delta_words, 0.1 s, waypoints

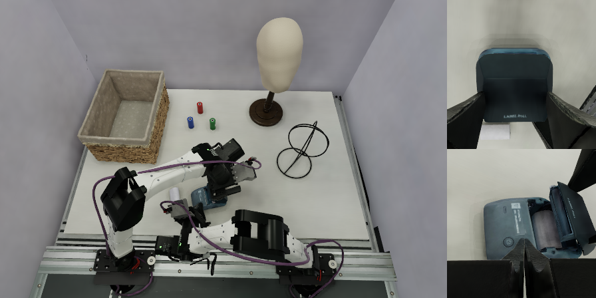R -82 933 320, 5 20 98, 89 -45 4, 0. L -15 904 367, 26 96 4, 22 -2 -98, 63. Camera 991, 0 86 51, 100 0 0

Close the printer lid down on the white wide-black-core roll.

R right 4 down 30 near 6 tipnear 7 tipright 1 L right 25 up 13 away 9 tipaway 2 tipright 5 close 3
